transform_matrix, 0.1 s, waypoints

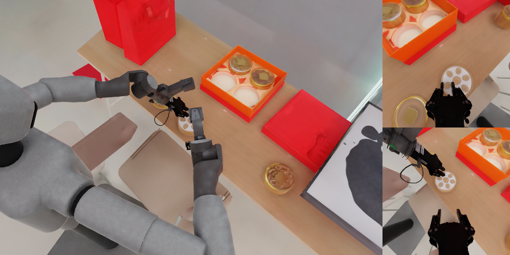R 415 -285 112, 48 32 -82, 57 -82 0, 50. L 554 -161 61, 34 -49 -80, -81 -58 0, 24. Camera -52 -515 1096, 45 25 -86, 47 -88 0
right matrix: 0.671 0.568 0.477 0.415 0.466 -0.823 0.325 -0.285 0.577 0.004 -0.817 0.112; gripper: 0.050
left matrix: 0.468 -0.814 0.345 0.554 -0.651 -0.581 -0.488 -0.161 0.597 0.004 -0.802 0.061; gripper: 0.024

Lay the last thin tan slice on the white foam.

right matrix: 0.674 0.569 0.472 0.415 0.467 -0.823 0.324 -0.286 0.572 0.002 -0.820 0.112
left matrix: 0.465 -0.813 0.351 0.556 -0.650 -0.583 -0.489 -0.164 0.602 -0.001 -0.799 0.061; gripper: 0.019
